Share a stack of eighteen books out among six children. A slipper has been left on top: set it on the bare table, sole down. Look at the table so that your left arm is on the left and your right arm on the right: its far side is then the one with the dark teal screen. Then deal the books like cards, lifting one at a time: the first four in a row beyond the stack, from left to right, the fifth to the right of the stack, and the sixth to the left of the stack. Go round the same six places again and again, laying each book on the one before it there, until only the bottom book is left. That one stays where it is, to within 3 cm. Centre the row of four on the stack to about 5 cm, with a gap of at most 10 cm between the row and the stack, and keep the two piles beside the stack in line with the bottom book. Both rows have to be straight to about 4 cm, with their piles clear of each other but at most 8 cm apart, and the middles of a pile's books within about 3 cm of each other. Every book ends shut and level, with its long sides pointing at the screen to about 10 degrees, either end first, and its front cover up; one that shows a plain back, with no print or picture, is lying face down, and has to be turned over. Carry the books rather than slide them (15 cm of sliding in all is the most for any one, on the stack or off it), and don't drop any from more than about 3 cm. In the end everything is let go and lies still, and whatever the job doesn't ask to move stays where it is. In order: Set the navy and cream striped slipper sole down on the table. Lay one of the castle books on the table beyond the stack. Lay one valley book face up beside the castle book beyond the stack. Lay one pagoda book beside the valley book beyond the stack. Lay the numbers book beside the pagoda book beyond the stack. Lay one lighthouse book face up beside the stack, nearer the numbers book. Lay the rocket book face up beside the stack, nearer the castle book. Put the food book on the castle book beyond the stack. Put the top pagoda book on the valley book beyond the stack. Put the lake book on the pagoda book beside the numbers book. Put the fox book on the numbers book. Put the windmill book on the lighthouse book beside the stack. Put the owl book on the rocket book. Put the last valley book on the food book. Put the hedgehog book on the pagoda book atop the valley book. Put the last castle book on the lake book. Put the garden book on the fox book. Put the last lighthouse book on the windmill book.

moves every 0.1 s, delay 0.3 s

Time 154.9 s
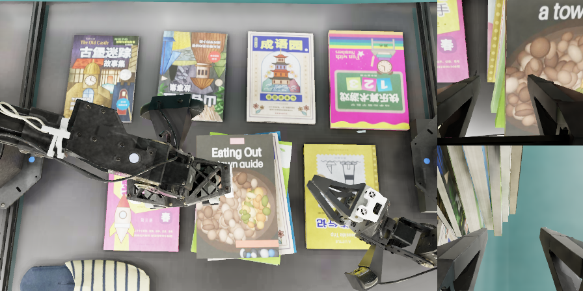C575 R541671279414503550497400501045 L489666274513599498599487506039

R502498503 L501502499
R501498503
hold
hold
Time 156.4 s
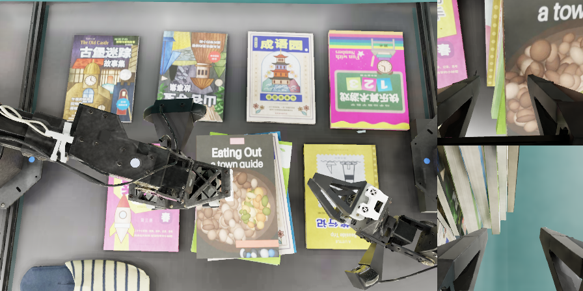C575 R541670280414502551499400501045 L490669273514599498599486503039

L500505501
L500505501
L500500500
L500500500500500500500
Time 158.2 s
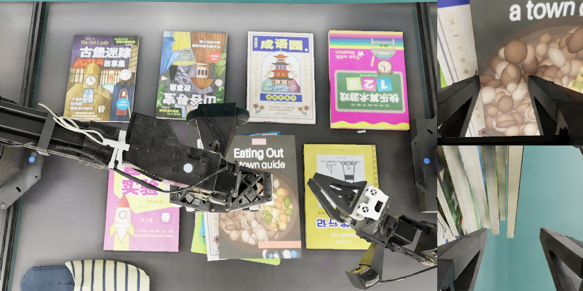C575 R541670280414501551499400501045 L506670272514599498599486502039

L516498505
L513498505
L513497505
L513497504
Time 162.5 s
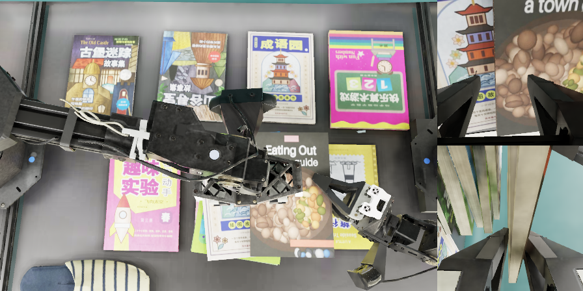C575 R541667280414502550497400500009 L513660274516599498599484503039

R485481534502510496492 L486500501
R487486521501506498492 L489501500
R488485521501506498492 L490501500
R487483525502507497492 L489502500
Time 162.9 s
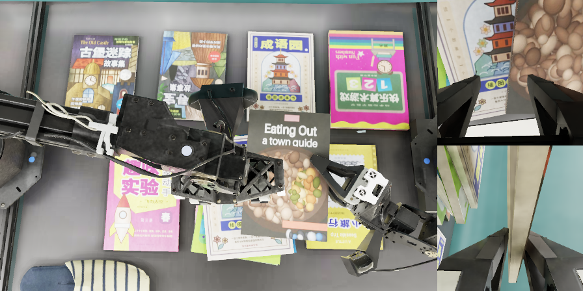C575 R539660288419506558491400498009 L507656274516599498599484503039

R489484522501506499492 L490502501
R491484525501506499492 L490500501
R490482526501506497492 L489501501
R491483522501505498492 L491501500
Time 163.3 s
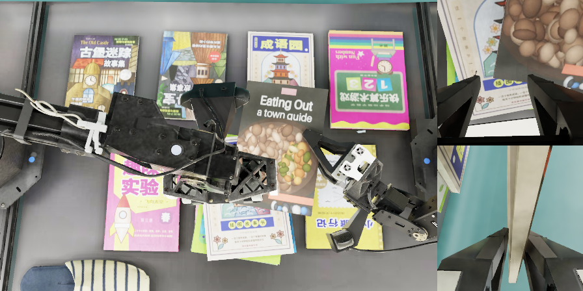C575 R536657298425509566485401496009 L505656274516599498599484503039

R492482526501505498492 L490502499
R493480528502505496492 L489502500
R493482524502505497492 L490502501
R495481527502505497492 L490502501
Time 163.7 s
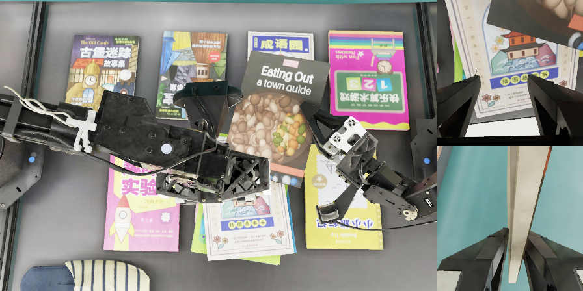C575 R535653307431512572478402496009 L502655274516599498599484503039

R495481529502505495492 L488503501
R495482525501504497492 L490502500
R495483527500504496492 L489503500
R494481530500503493492 L488504501
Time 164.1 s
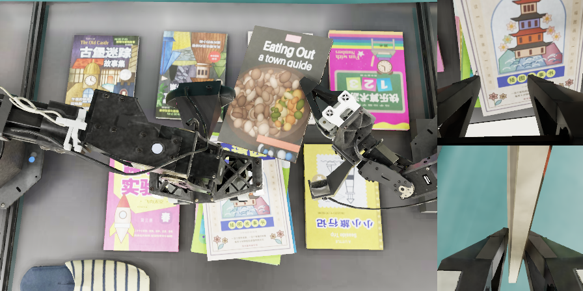C575 R535650317438516576470405495009 L500655274516599498599484503039

R494483523500503496492 L490504500
R490485525499502494492 L490504501
R484484527498500491492 L488504500
R472485527496498491492 L486504501
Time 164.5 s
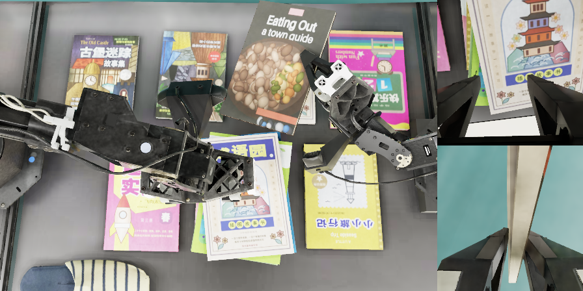C575 R535647328444522580460409497009 L497654274516599498599484503039

R463487522493497492492 L486504500
R465491512494496495492 L490505501
R461494506495495498492 L490504501
R456495504495494498492 L489505501
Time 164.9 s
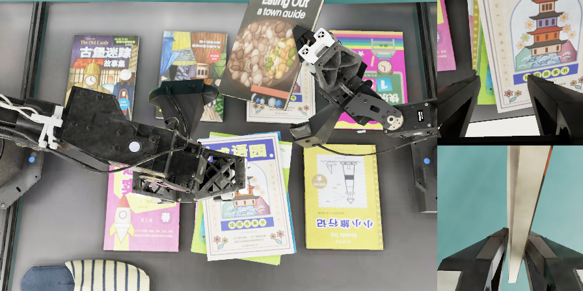C575 R531645337448533579447415501009 L495654274516599498599484503039

R458496503496494498492 L489505500
R457495503496495500492 L490504500
R454496502496495501492 L489505500
R455496502496495501492 L489505501
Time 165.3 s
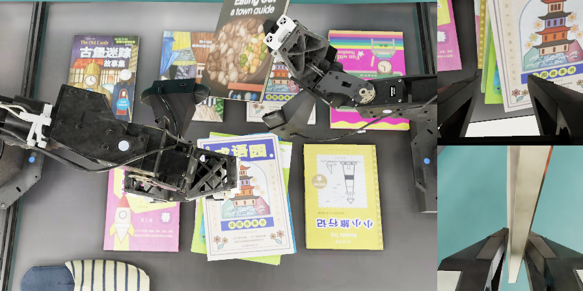C575 R519646339447542573441419504009 L492654274516599498599484503039

R455496502497495502492 L489506501
R453496502497495503492 L489506501
R456496502497496503492 L490506501
R456497502497496503492 L489506500
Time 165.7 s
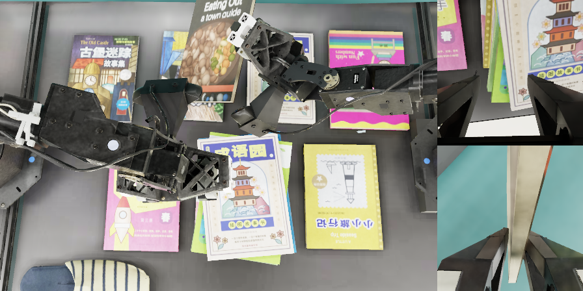C575 R506648340444548568439421505009 L490653274517599498599483503039

R454498502497495503492 L489506501
R457495501498495504492 L489507501
R456496502498496505492 L489506500
R455497503498496505492 L488507501
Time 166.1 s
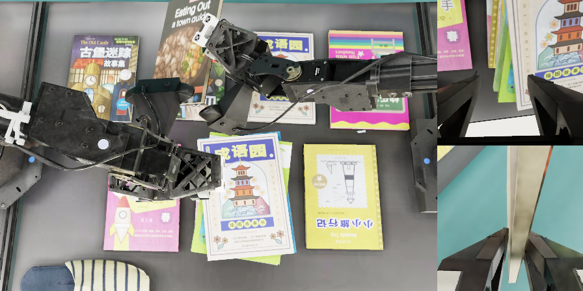C575 R493651340442551563438422506009 L487653275517599498599483503039

R459495502499496505492 L489507501
R460497503499496505492 L489507501
R457497504499496506492 L488507501
R462495504499496506492 L489507501
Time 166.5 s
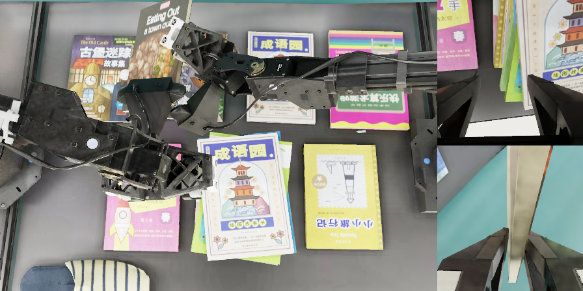C575 R480656341439553559438422506009 L484654275517599498599483503039

R462496504499496506492 L489508501
R458496505499496506492 L488508502
R464493504499497506492 L489508501
R465494504500497507492 L489508502
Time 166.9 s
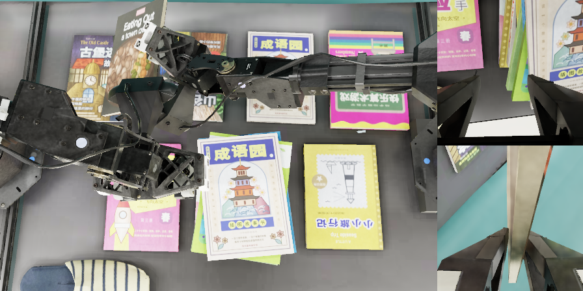C575 R469661342436553555439421506009 L482654275517599498599483503039

R462496506500497508492 L488508501
R468493504500497507492 L489508500
R469494505501497507492 L489508501
R467496506501497508492 L488509501
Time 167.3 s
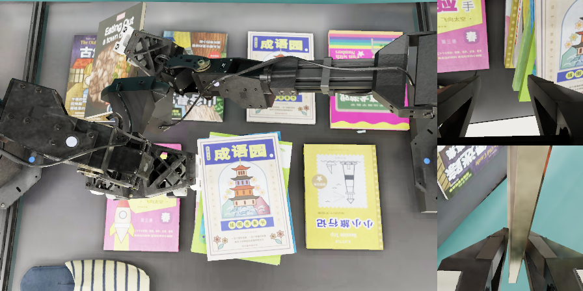C575 R458667343434553553440420505009 L479654275517598498598483503039

R474492505501497507492 L490509501
R479492505501497507492 L489509501
R481493504501498507492 L489509502
R481494503501498507492 L489509501
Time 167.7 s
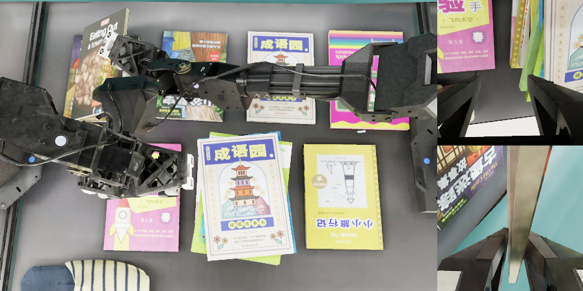C575 R450674345431552551442419504009 L476654275517598498598483503039

R486486503501498507492 L492509501
R488483501500498506492 L492509500
R489482501501499506492 L493508501
R490484501501499506492 L493508501
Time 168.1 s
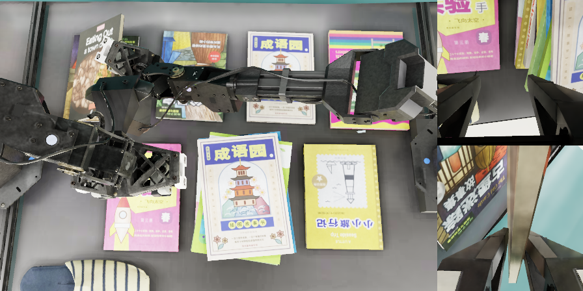C575 R446681346430551550443418504009 L474654276517598498598483503039

R490484500501499506492 L493508501
R491486500501499505492 L493509501
R491487500500498505492 L493509501
R492491499500498505492 L494509501501500503500
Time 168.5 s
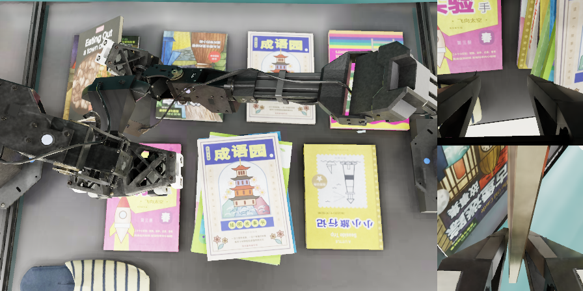C575 R445683347430550550444418504009 L473655276517598497598483503039

R492490499500499504492 L494509500501500503500
R493490499501499503492 L495509500501500503500
R494488500501498503492 L495509501500499503500
R494487499501498503492 L496509501500499503500
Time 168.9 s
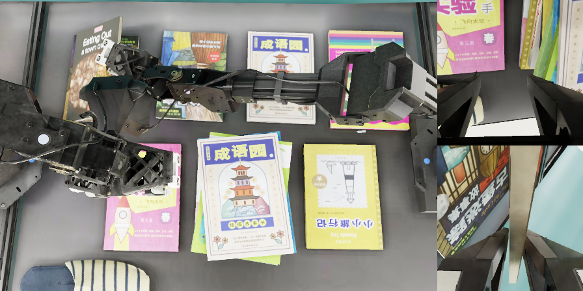C575 R444684347429549550445417504009 L472655276517598498598483503039

R494488499501499503492 L496508501501499503500
R494487498501499503492 L497507500
R495487499501499503492 L498505500
R495487499 L499505500
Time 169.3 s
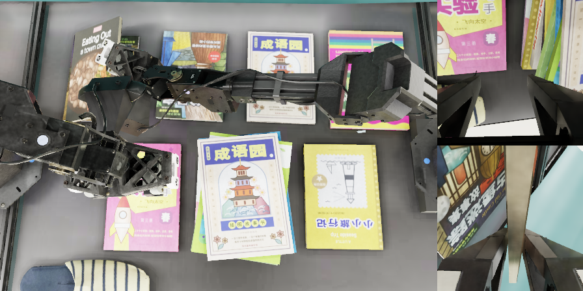C575 R444684347428549550445416504008 L472655276517599498599483503039

R496489499 L500503500
R497491499 L500502500
R498492499
R499494499
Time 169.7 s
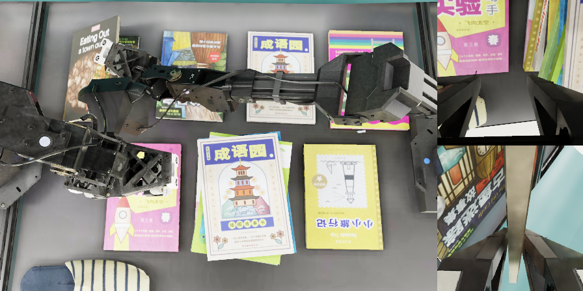C575 R443683347428548550446416503009 L471656276516599498599484504039

R498495498
R499496499
R499496499
R500497499
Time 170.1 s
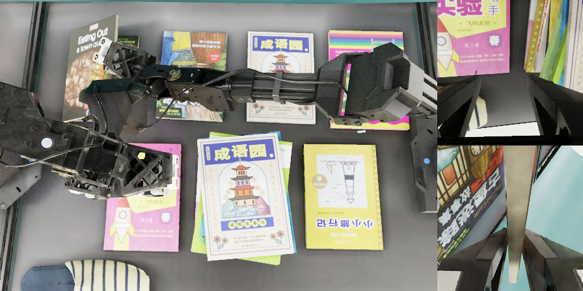C575 R443683347427547550447415503009 L471657276515599498599485504039

R500497499
R500497500
R500497499
R500498500
R500498499
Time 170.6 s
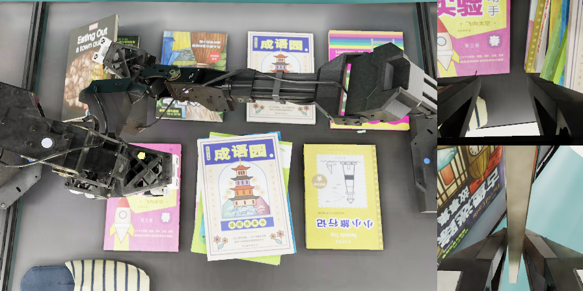C575 R443682347427547550447415503009 L471657276515599498599485504039

R500497499
R500498500
hold
R501498501
hold
R500497500
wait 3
R502505500501501500492 L502500500
R503507500501502499492 L504501499
